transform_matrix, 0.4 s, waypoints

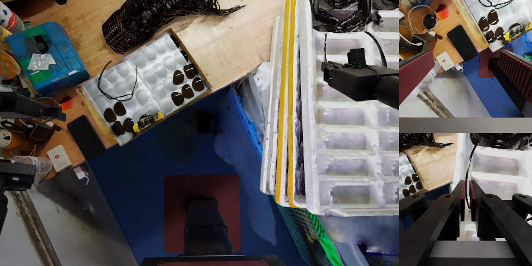R 455 -295 460, 47 0 -88, 7 -100 4, 6. L 372 453 308, 0 -3 -100, -3 -100 3, 86. Camera 225 29 1141, 11 -1 -99, -2 -100 1
right matrix: 0.879 0.066 0.473 0.455 0.076 -0.997 -0.002 -0.295 0.471 0.038 -0.881 0.460; gripper: 0.006
left matrix: 1.000 -0.030 0.004 0.372 -0.030 -0.999 -0.032 0.453 0.005 0.031 -0.999 0.308; gripper: 0.086

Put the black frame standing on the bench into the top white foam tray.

right matrix: 0.875 0.065 0.480 0.455 0.059 -0.998 0.029 -0.298 0.481 0.003 -0.877 0.460; gripper: 0.000
left matrix: 0.999 -0.032 0.004 0.372 -0.031 -0.999 -0.031 0.453 0.005 0.031 -1.000 0.307
